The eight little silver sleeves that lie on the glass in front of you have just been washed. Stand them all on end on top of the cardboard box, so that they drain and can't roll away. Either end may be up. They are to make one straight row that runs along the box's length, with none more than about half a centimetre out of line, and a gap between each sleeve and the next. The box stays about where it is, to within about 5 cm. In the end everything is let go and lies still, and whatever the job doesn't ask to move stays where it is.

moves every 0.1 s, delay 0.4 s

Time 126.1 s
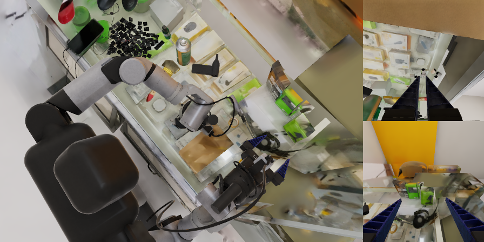C579 R576772280574524563565499424104e489797207 L499838321486598512436500423016e460739336

L499504500
L499504500
L499505500
L499506500
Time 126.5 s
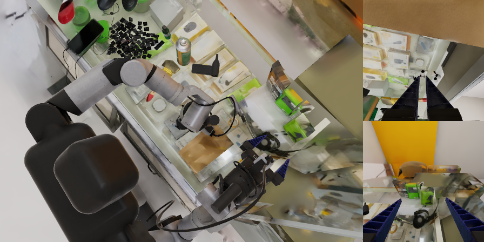C579 R576772280574524563565499424104e489797207 L499838320485598512439500421016e460739335

L499504500
L500503500
L500503500
L499503500
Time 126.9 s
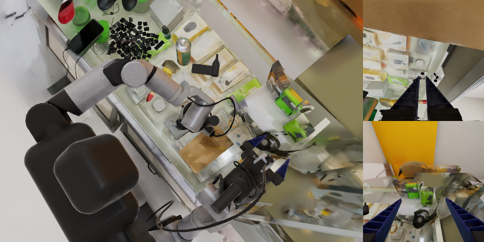C579 R576772280574524563565499424104e489797207 L499840320485598512439500421016e460741334

L499503500
L499503500e499507501
L499503500e498507501
L499502499
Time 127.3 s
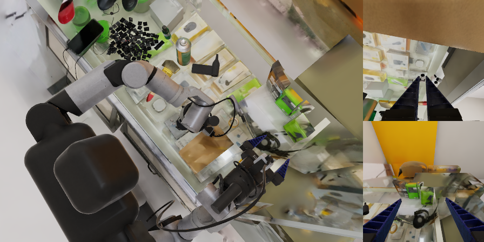C579 R576772280574524563565499424104e489797207 L499841320485598512439500421016e460741334

L500500500
hold
hold
hold
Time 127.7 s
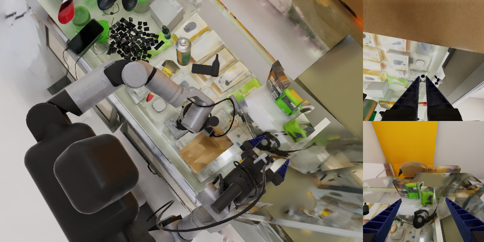C579 R576772280574524563565499424104e489797207 L499842320485598512438500421016e460743334

L500500499500500500485
L500500500500500500485
L500500500500500500495
L500500500500500500495
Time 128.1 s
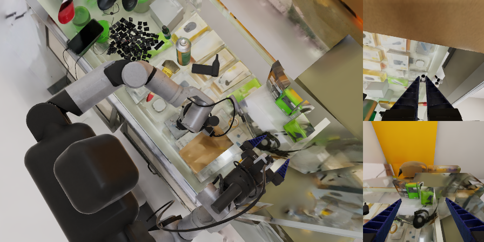C579 R576772280574524563565499424104e489797207 L499842320485598512439500421016e460743334

L500500500500500500495
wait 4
L500494499499499497495
L501487499498499495495
L506478496496498490495
L510473492495497486495
L513473488494497485495
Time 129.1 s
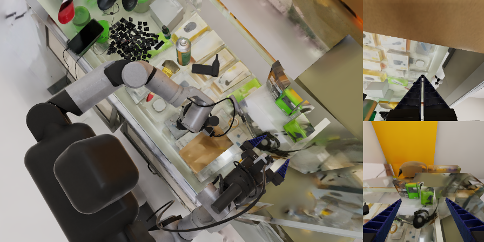C579 R576772280574524563565499424104e489797207 L499842320486598512439500421007e459742335

L516476484493497485495
L518479483494497485495
L519481483494497484495
L515487486495498488495e489502510
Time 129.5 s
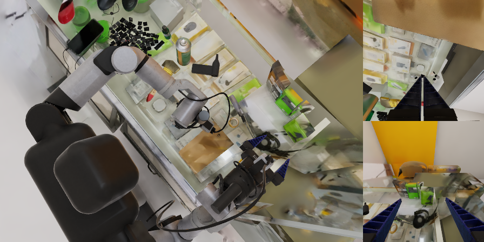C579 R576772280574524563565499424104e489797207 L502833318501600505443504418007e454736344

L510492489496499492495e493506507
L509495490496498493495
L510494491497498493495
L507496494498499495495
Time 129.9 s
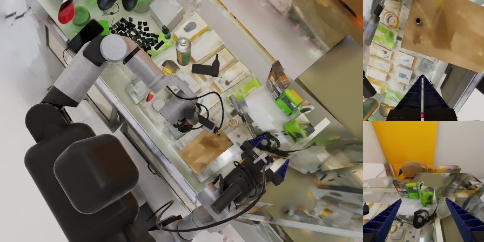C579 R576772280574524563565499424104e489797207 L509826312521598497449508414007e449731349

L507496494498499494495
L510496493497498492495
L510497490496498492495
L509497491497498493495
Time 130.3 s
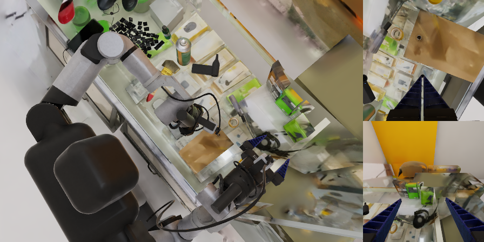C579 R576772280574524563565499424104e489797207 L514822307533594492452509413007e446733352

L509498491496498492495
L510498491495497490495
L509499492496497490495
L508500492496498490495
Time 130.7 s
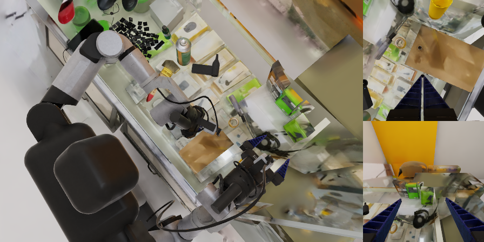C579 R576772280574524563565499424104e489797207 L518821304543590489456510411007e445734353

L507501492495498490495
L506502494495497491495e488525505
L505502494495497490495e486528504
L505503495495497490495
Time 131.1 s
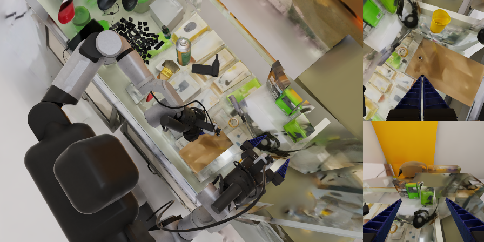C579 R576772280574524563565499424104e489797207 L522820301555583486461511409007e443738354

L503504494495498491495
L504503495495497490495
L503503495495497491495
L502504496496498492495
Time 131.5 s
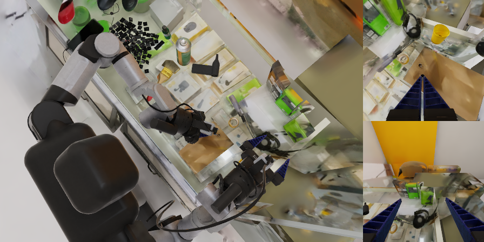C579 R576772280574524563565499424104e489797207 L526820298569570483467510406007e437749356

L501502497497499494495
L500504498497498494495
L503502498496497491495
L501505498495497491495
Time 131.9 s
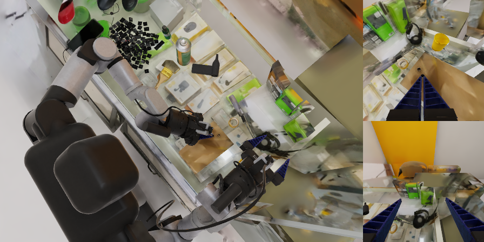C579 R576772280574524563565499424104e489797207 L528821297578560482471508405007e432758356

L501504499497498495495
L501504500496498494495
L503501499495497489495
L499507500496497492495e475532482
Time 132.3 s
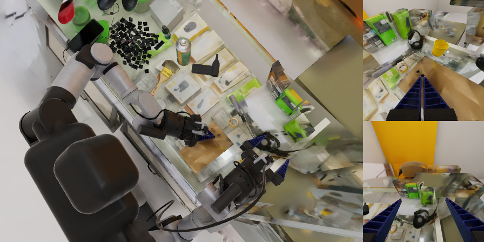C579 R576772280574524563565499424104e489797207 L529821296585549481475507403007e427767355

L499506500496497492495e477529480
L501504502495497491495
L499508501497498495495
L500506502499498497495
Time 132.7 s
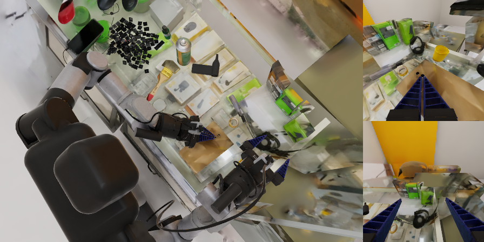C579 R576772280574524563565499424104e489797207 L530822295592535481479504402007e418778350

L500502500499499499514
L500502500
L501500500500500500513
L500499500
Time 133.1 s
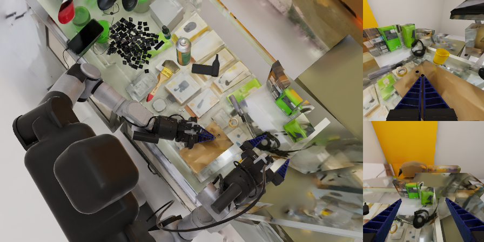C579 R576772280574524563565499424104e489797207 L530824295595526483482501402007e411787344

hold
hold
hold
hold
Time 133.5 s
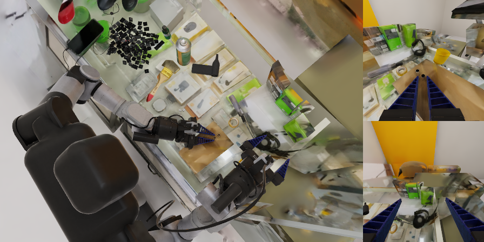C579 R576772280574524563565499424104e489797207 L530825296595525484483500401021e410788342

hold
L498496500
L496493501500499502500
L492489502499498507500
L489485503498497510500
L489486504499498507500
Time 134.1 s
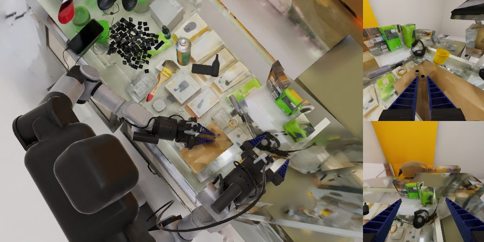C579 R576772280574524563565499424104e489797207 L530824295595525483483500402022e410788342

L489492504499499506500
L488498507499498506500
L489496507499498505500
L489498507499498506500
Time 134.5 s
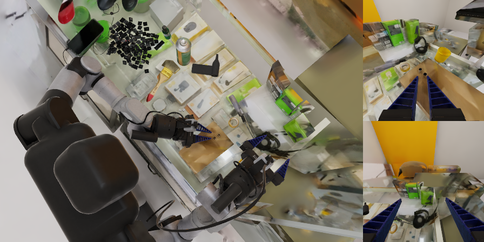C579 R576772280574524563565499424104e489797207 L527820298593535487487497401022e412781349

L494497504499499504500
L494499505499499504494
L491501508499498505494
L490501510499498506500
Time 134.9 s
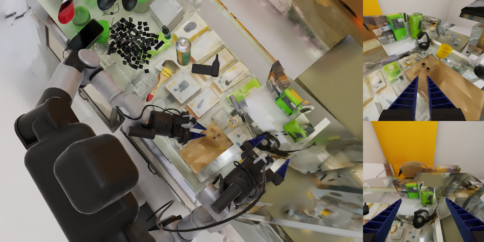C579 R576772280574524563565499424104e489797207 L522819301590543489491494401022e412776353

L490501509499498506500
L491500510500498506500e496494505
L494499506500499504500
L494500506499498503500
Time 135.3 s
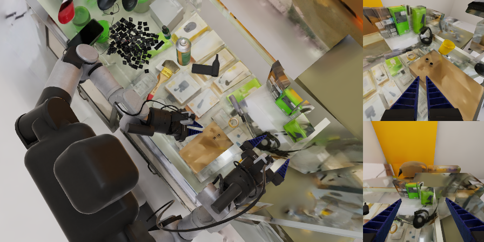C579 R576772280574524563565499424104e489797207 L519820303587549490493492401017e412773356

L491504508498498505500
L490504510498498506500
L491502510499498506500
L491502509499498506500
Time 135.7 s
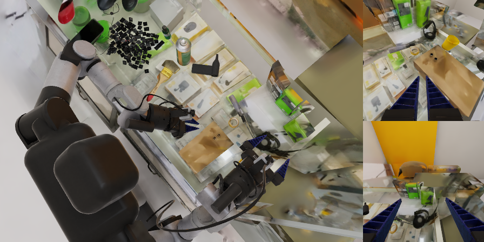C579 R576772280574524563565499424104e489797207 L515820307583556492496491400017e412770358

L495501506500499503500
L495502506500498505500
L492505507499497508500
L492504510499497508500
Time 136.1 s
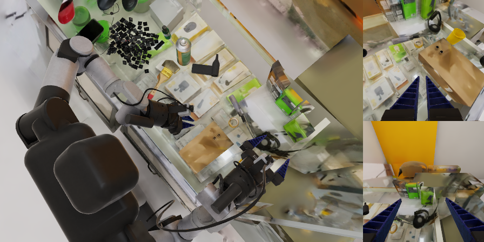C579 R576772280574524563565499424104e489797207 L510823311577564493501489401017e411766360

L493504510499497507500
L493504510499497508500
L492506509498496510500
L494505510498496510500
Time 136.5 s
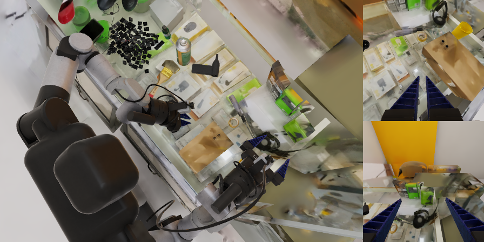C579 R576772280574524563565499424104e489797207 L507824313571570495505488401017e412763362

L495506508498496511500
L496505507499496511500e512500497
L497504506499496509500e511502497
L498505505498496510500
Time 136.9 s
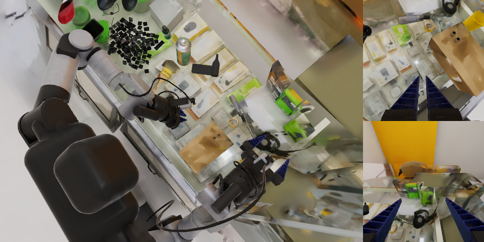C579 R576772280574524563565499424104e489797207 L503827317560580496512487402017e414759363

L498505504498496511500
L499504504498496510500
L500502503499498505500
L501502503499498505500
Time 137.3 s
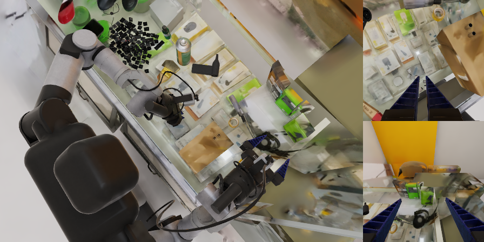C579 R576772280574524563565499424104e489797207 L500830320546589498520487403017e419758362

L499504501498497509500
L500503502499496509500
L500502502499497506500
L500503501499497507500
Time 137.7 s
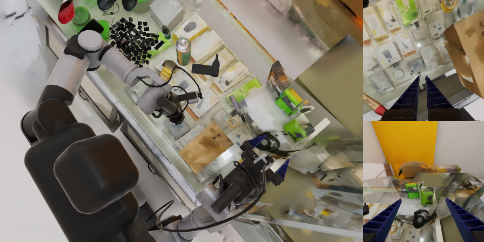C579 R576772280574524563565499424104e489797207 L499832321534594498526488404017e424757360

L499504501498497510500
L500504501498497510500
L500503503499497506500
L500503501499497508500
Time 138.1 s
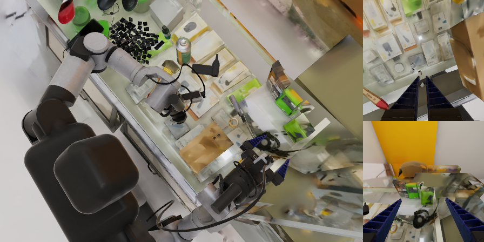C579 R576772280574524563565499424104e489797207 L498834322523597497532490406017e430757358

L499504500498496512500
L501503500498496510500
L500504502498495511500
L499504501498495514500
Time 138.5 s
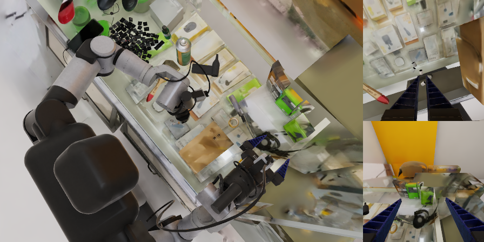C579 R576772280574524563565499424104e489797207 L497835322510599496537492407017e436757355

L500504501498495511500
L501504501499496508500
L500502501499498505500
hold
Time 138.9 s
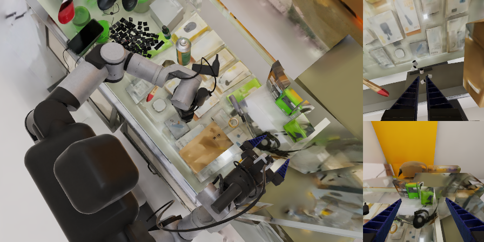C579 R576772280574524563565499424104e489797207 L497837322493599493543497410017e444757349

hold
hold
hold
L500502499500502500500
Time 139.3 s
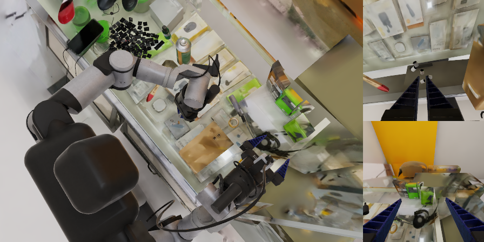C579 R576772280574524563565499424104e489797207 L497838322483598491547500412017e450757343

L500504500500503500500
L500505501500503500500
L499505501500503499500
L499506500
L498506501
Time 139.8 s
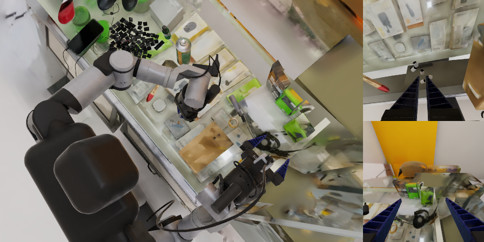C579 R576772280574524563565499424104e489797207 L497838322483598491545500411017e450757343

L499506501e502496499
L499506500e503496499
L500505503
L500504502
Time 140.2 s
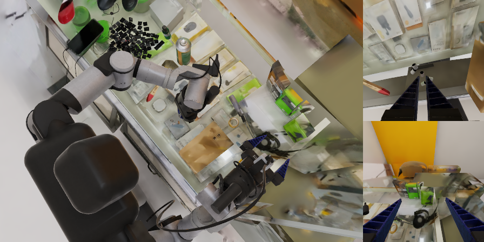C579 R576772280574524563565499424104e489797207 L497839322483598492542499409017e450757343

L500504500
L499503500501500501484
L499502500500500501484
L499501501500500500495
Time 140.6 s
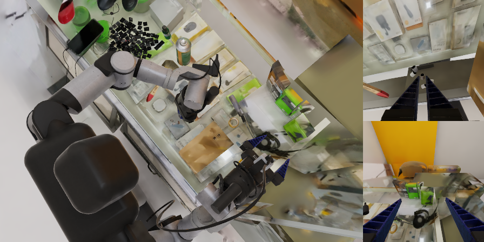C579 R576772280574524563565499424104e489797207 L497842323483598492542499409017e450757342

L499501501500500500495
L499501501500500500495
hold
hold
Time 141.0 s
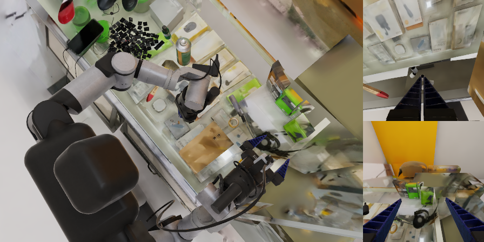C579 R576772280574524563565499424104e489797207 L497842322483598492542500409007e451757342

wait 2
L500494499501500497495
L501488499501501495495
L506478494501504490495
L510472489502505486495
L514472483502507483495
L518474479502507482495
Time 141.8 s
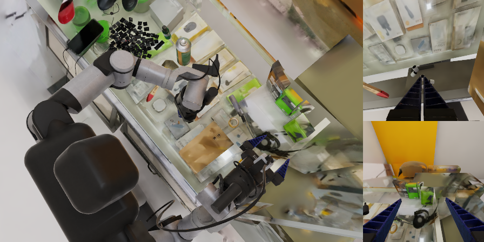C579 R576772280574524563565499424104e489797207 L497841323485599493542500409007e449756344

L514482482502505487495
L510488487501504492495
L509490490501503493495
L510490490501502492495
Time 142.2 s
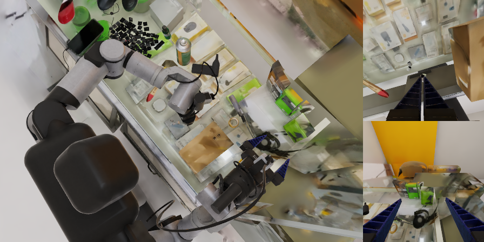C579 R576772280574524563565499424104e489797207 L500832319503600496536495407007e443752351

L509491490501502493495
L509492491501502493495
L511493490501503492495
L510494489501503493495
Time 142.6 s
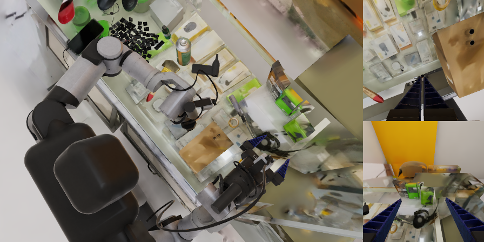C579 R576772280574524563565499424104e489797207 L505826313519598497529491405007e442751353

L509495489501502493495
L509495489501502493495e500507498
L508496489501503493495e499508498
L509496488501503492495
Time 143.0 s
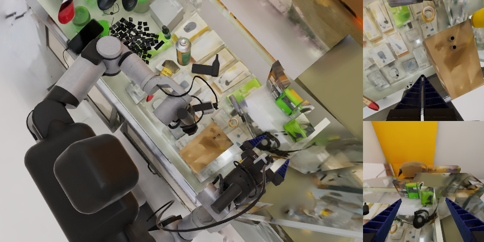C579 R576772280574524563565499424104e489797207 L509824309528596497526490404007e442751353

L510495488501503491495
L508497488501503492495
L508498488501504491495
L509499488501504489495
